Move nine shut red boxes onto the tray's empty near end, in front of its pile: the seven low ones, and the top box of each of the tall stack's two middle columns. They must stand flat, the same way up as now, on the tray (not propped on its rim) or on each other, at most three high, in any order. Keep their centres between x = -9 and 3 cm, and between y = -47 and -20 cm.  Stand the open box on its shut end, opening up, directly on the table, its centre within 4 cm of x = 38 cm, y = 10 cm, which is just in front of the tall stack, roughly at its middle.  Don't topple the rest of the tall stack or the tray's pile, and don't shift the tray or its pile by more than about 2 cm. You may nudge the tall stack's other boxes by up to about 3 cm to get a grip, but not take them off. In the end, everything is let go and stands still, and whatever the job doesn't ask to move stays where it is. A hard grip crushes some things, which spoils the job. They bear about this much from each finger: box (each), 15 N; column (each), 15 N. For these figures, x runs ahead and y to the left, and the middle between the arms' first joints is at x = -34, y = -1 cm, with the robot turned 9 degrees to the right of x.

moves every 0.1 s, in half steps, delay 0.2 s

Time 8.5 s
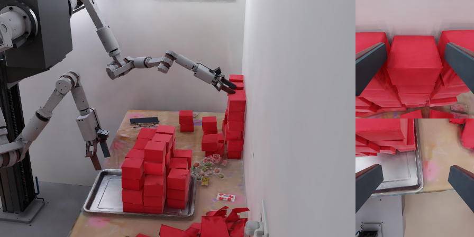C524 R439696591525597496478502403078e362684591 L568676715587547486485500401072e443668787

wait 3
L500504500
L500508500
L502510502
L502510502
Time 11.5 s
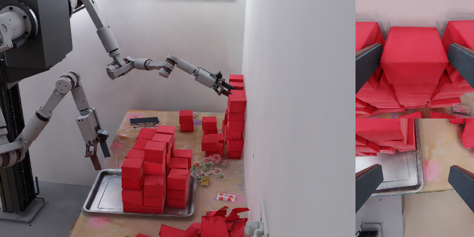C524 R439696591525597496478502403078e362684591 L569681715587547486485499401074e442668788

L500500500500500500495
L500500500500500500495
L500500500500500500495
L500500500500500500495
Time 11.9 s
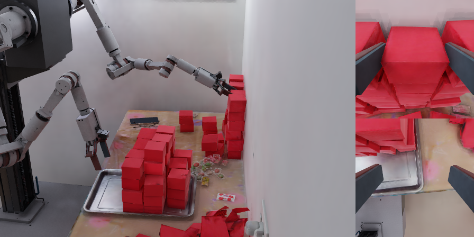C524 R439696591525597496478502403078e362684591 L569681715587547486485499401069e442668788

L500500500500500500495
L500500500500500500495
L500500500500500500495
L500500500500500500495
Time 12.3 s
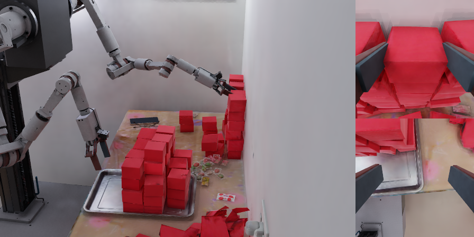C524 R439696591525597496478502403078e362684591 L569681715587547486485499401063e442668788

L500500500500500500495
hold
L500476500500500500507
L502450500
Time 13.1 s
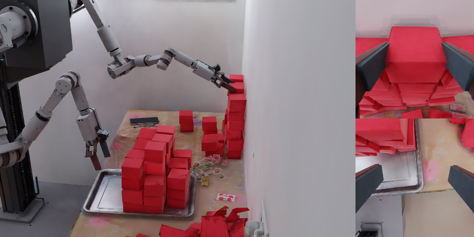C524 R439696591525597496478502403078e362684591 L566670716587547487485499401061e443667788

L442430505
L454432505
L478460502
L495490497
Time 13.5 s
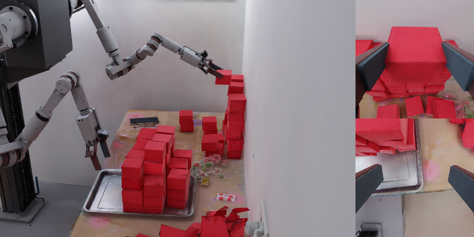C524 R439696591525597496478502403078e362684591 L552657719587547487485500401061e442669789

hold
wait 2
L480520484503508504500e490508502
L424576438509528515500e467526507
L345640386516552527500e437546513
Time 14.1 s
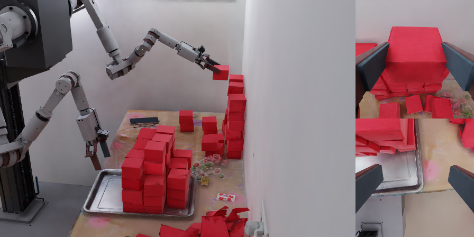C524 R439696591525597496478502403078e362684591 L549654717587548485483500401061e439670788

L266674357519572535500e411558516
L344606413510546520500e441536512
L314598417506550521500e435536513
L211618388506578531500e405546517
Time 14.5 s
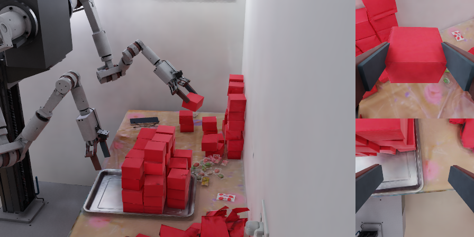C524 R439696591525597496478502403078e362684591 L517681695567564462448504415061e429677790

L296580430505550524500e433530509
L319544452500542518500e441522510
L278538448496554519500e429524514
L322524466495542517500e441518512
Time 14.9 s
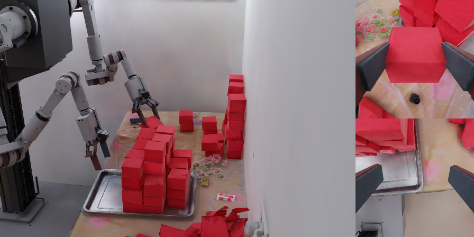C524 R439696591525597496478502403078e362684591 L473698679536575444418496443061e415684793

L433508489497516507500e476506505
L489500498
hold
hold
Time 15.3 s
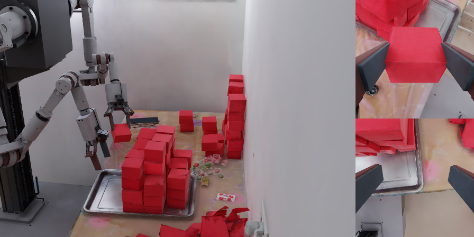C524 R439696591525597496478502403078e362684591 L445703673515575436408487463061e406687794

hold
L498504492e501500496
L494512469498508498500e502498487
L484520438495518497500e503498475
L478530413491522498500e505496464
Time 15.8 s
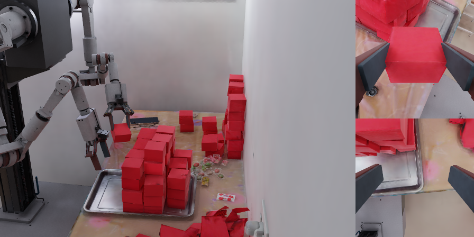C524 R439696591525597496478502403078e362684591 L445703671515575435407487464061e406687793

L473538395489524496500e506494458
L469542386487526494500e506490450
L468544380483528495500e507488445
L469544378483526495500e507486442
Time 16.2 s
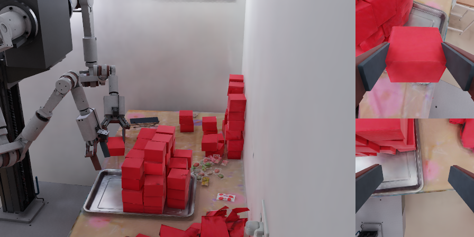C524 R439696591525597496478502403078e362684591 L439711648504568427402489484061e407686784

L477542384482520493500e508482437
L481538394480514494500e507482442
L488538407482510493500e506480446
L496534419484508493500e506480448
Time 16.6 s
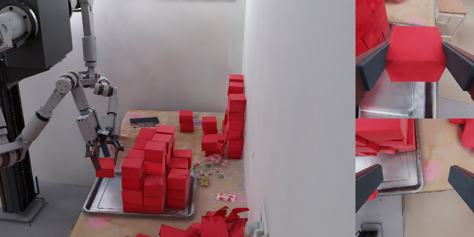C524 R439696591525597496478502403078e362684591 L434718626495559419400492501061e409683774

L501530434487504494500e505480454
L504524450489500496500e503484463
L505518464491500496500e501488473
L504510481e501492484
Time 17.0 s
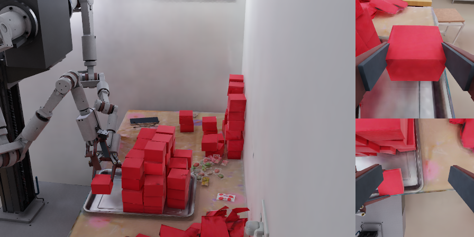C524 R439696591525597496478502403078e362684591 L433726609494548413400498506061e410679764

L503504493e501496494
hold
hold
hold
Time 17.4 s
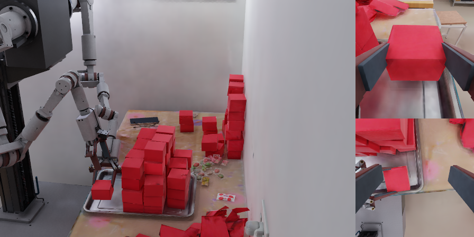C524 R439696591525597496478502403078e362684591 L433728607494547412400499506061e410678761

hold
L500512500
L500524498
L500528498e488500490
L500528498e485500489
L502518498
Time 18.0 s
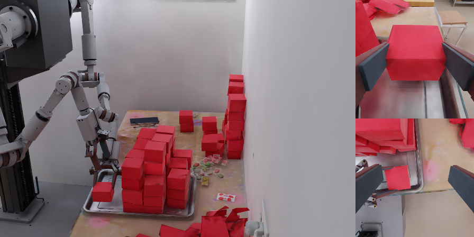C524 R439696591525597496478502403078e362684591 L434731606495547412400501507061e410677760

L498516500
L500514500
L500506500500500498518
L500502500500500498518e489502498
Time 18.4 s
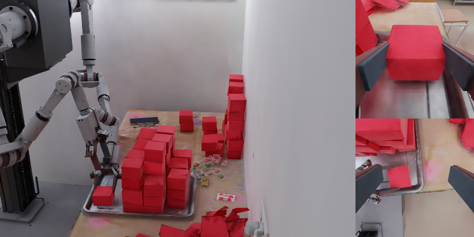C524 R439696591525597496478502403078e362684591 L434735606494547412400499506061e409677759

L500500500500500500514
hold
hold
hold
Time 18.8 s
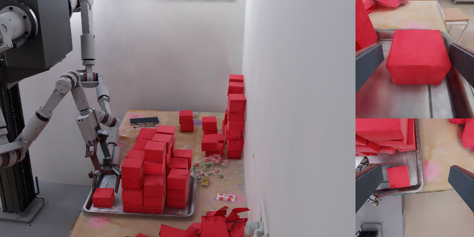C524 R439696591525597496478502403078e362684591 L434735606495547412400501506078e408677758

hold
L500452508
L501404516
L502434510
L500486502
hold
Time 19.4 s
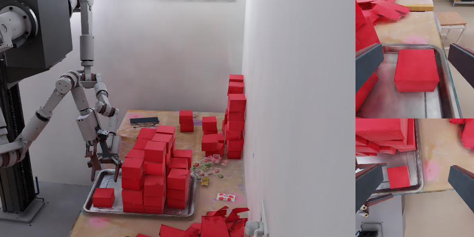C524 R439696591525597496478502403078e362684591 L434723607495546411400500506078e406679760

hold
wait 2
L499498506e495504505
L500490518502498502500e489510515
L499484537503496504500e482516530
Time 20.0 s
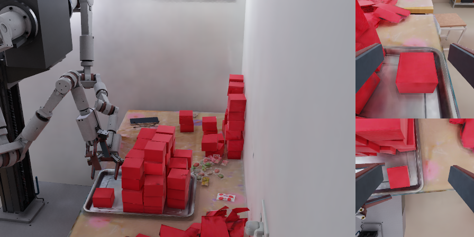C524 R439696591525597496478502403078e362684591 L434722608495546411400500506078e405679762

L501476555503494504500e474524544
L505472575507492505500e468526553
L508466590507490505500e463526560
L514464601507486505500e460526567
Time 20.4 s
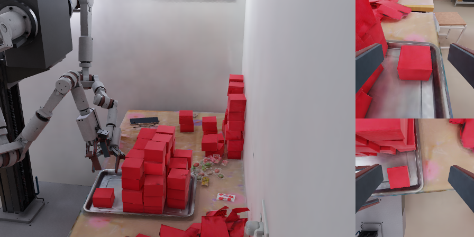C524 R439696591525597496478502403078e362684591 L434718617497549413400498503078e401683768

L518464611509484504500e458522567
L518464613509482504500e460518565
L520466608507480505500e461514561
L517470597507482503500e465510552
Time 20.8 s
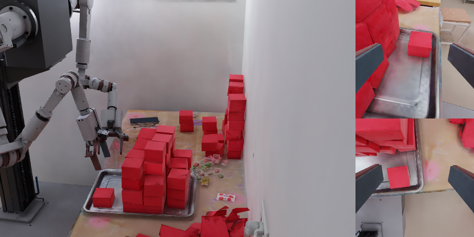C524 R439696591525597496478502403078e362684591 L438711639504554416401494492078e393688781

L513478577505486503500e475506538
L507486546502492502500e486504523
L502496518e496502509
hold
